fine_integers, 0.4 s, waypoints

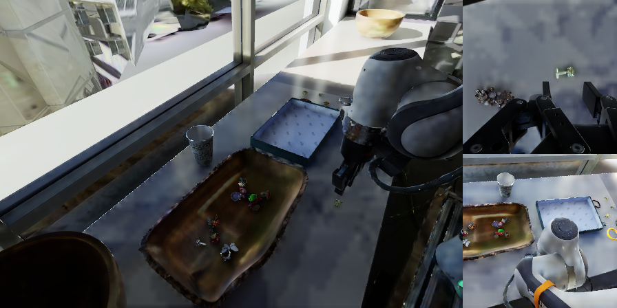R 307 59 67, -1 0 -100, 8 100 0, 40. Camera 203 568 574, 54 -53 -66, -72 -69 -4
30694,5929,6713,-1213,-31329,13,4011

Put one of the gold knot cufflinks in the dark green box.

30217,6597,902,-1346,-31399,134,4023
